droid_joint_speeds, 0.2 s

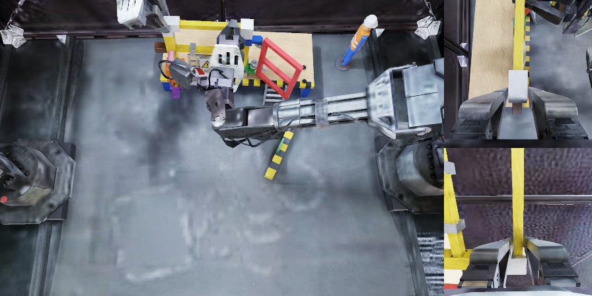R joints -6 31 -5 -89 88 27, 261 -15 237, 100 -8 -3, 3 -1 100, 11. L joints 49 3 1 -25 68 56, 273 120 241, -3 -49 -87, -100 5 1, 21. Camera -177 20 787, 31 -1 -95, -3 -100 0

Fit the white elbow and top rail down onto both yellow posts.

[0.00, 0.00, 0.00, 0.00, -0.01, 0.00, 0.62, 0.01, 0.02, -0.02, 0.00, 0.01, 0.01, 0.29]
